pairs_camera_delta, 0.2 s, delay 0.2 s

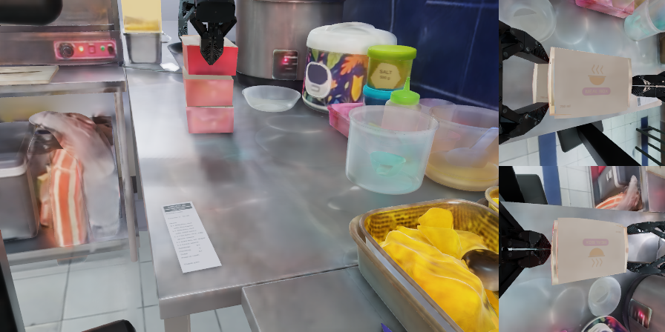R -89 -252 1011, -12 61 79, 98 -5 19, 0. L -129 -326 1203, 7 100 -6, -98 5 -20, 75. Camera 399, 3 -91 -41

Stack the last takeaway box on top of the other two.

R: position x=-4 y=-16 z=+15 rotation rx=+1.6 ry=+0.4 rz=+0.0 | L: position x=+1 y=-4 z=+1 rotation rx=-1.2 ry=+1.3 rz=-0.2 grip=-1
